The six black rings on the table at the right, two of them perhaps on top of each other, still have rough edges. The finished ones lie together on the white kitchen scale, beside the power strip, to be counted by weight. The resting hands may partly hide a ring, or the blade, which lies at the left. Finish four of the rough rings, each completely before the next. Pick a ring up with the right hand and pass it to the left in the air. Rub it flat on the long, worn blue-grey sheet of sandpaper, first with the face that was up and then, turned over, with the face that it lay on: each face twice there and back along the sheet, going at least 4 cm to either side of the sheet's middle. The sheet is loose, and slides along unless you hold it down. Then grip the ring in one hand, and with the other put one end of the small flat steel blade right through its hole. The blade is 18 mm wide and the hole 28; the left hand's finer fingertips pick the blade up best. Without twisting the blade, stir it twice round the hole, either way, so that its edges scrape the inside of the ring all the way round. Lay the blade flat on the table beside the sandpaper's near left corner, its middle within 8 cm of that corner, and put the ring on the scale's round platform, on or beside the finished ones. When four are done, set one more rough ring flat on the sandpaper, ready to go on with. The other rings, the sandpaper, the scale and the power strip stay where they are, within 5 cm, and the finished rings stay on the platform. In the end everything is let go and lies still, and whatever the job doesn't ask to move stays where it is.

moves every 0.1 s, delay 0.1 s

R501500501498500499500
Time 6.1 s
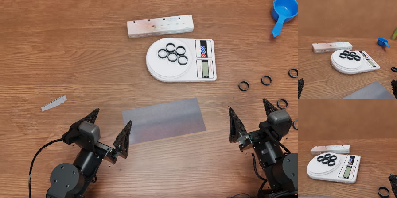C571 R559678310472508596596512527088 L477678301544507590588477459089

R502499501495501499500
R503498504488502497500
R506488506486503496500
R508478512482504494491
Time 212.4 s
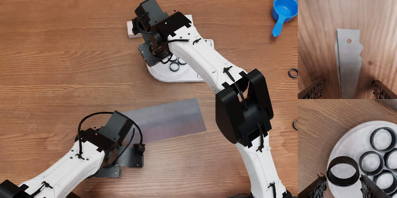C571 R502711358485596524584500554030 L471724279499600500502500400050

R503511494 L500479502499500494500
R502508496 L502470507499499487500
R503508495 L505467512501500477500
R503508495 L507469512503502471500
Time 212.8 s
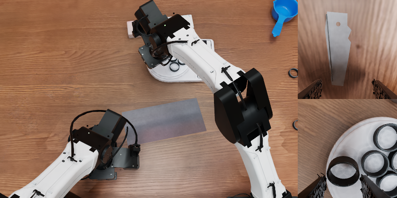C571 R502713358485596524584500554030 L468719277505600495507494400050

R503508495 L508472509505504470500
R502505496 L510474508508506472500
R501502498 L511478508509507477500
L511482507509506483500
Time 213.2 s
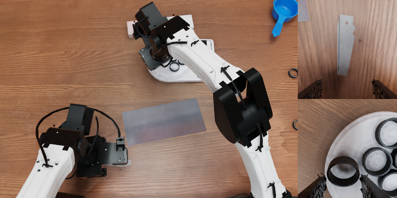C571 R503714356486597522584499554030 L467713278529596498507496400050

L509487505506505488500
L507490503504503492500
L506492502503502494500
L505492502502501496500
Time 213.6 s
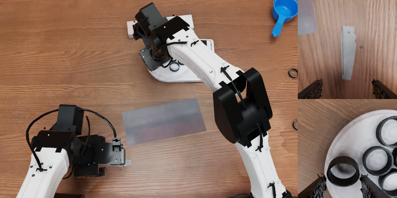C571 R503715356486597522584499554030 L468712278535594500503499400050

L504493502502501496500
L503494503502501497500
L502495504
L501496504
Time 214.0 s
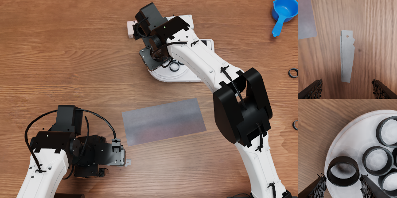C571 R503715356486597522584499554030 L469711278538592500502499400050

L500496504
L500497503
L499499502
hold
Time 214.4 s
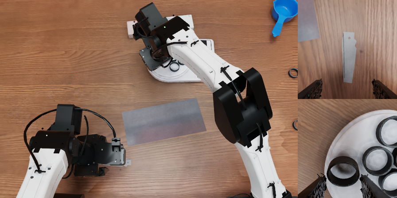C571 R503715356486597522584499554030 L469710279539592501502500400050

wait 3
R500500500500500501514
R500500500500500501513
R500499500500500500511
R499497501
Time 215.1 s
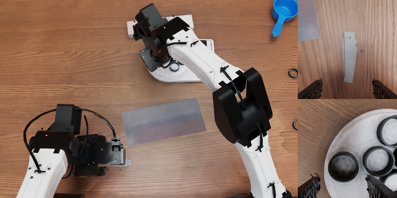C571 R503715356486597522584499554042 L469710279539592501502501400050

R499497501
R499497501
R499489502502500502500
R498481503503500503500
R498469503505500504500
R498457504507500505500
R516458496507503504500
R535464487505506501500
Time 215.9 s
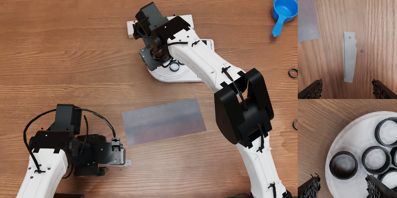C571 R504711356485596524584499554042 L469710279539592501502501400050

R555479477502509498500
R570490475500512496500
R578497473498513495500
R578497472498513495500
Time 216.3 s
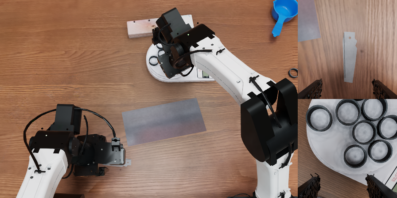C571 R520708347490597523588498548042 L469710279539592501502501400050

R576496472498512496500
R575497471498511496500
R574498471497510497505
R573500470497509497505
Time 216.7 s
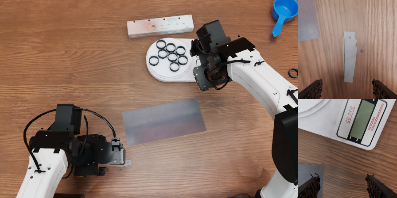C571 R545710335498598517594496534043 L469710279538592501502500400050

R573501469496509498500
R572502467496508498500
R571503466495507499500
R570503464494506500500
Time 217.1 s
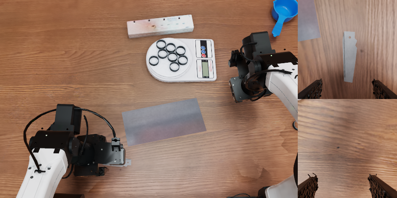C571 R574712323504599510598494518047 L469710279538592501502500400050

R569504464494505502500
R567504465495505503500
R563505465495504504505
R559505467496503504505
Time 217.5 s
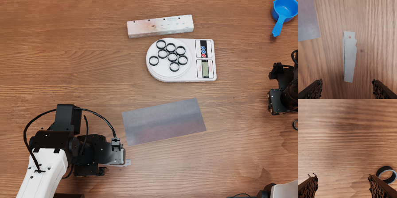C571 R599714312504600503600496504049 L469710279538592501502500400050

R543505474497500504500
R528506481497498504500
R511505490498496504500
R504502497499496503500
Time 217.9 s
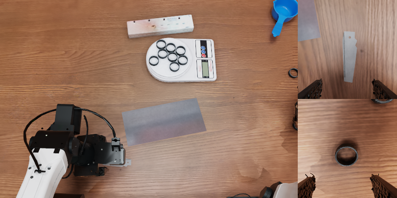C571 R612715305502600499600498500051 L469710279538592501502500400050

R500501500500497503500
R500500501500498502500
hold
hold
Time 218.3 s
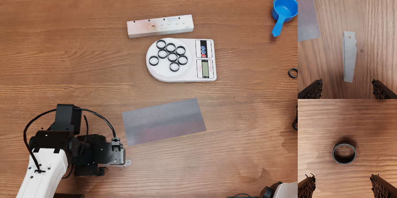C571 R612716304502600499600498502051 L469710279538592501502500400050

R501499502
R501499503
R500499502
hold
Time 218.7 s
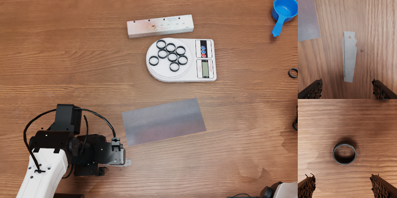C571 R612715304501600499600500503051 L469710279538592501502500400050

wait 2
R501505501
R501510503
R500518502
R500524502
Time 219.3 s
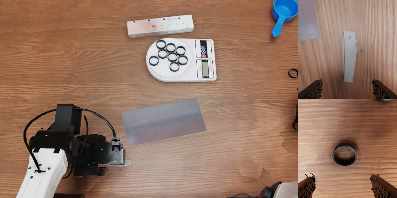C571 R613717306501600500600499503051 L469710279538592501502500400050

R497525498
R494524492497500502500
R493517491498501502500
R493511492
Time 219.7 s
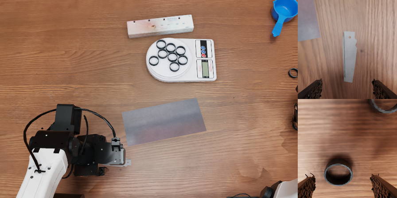C571 R614723307501600500600499503051 L469710279538592501502500400050

R494508493
R495507493
R495507493
R495505494
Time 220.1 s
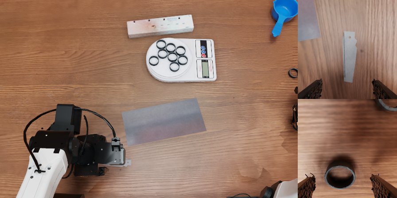C571 R613724306500600500600500503051 L469710279538592501502500400050

R497502497
hold
hold
hold
